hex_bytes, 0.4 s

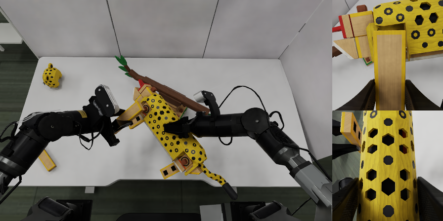R 34 576 225, -85 50 16, 52 77 37, 62. L -112 573 249, 60 70 39, 48 7 -87, 31. Camera 856, 1 90 43, 100 -2 0

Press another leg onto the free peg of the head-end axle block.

800800800800800800C8F802804802800800800FFF
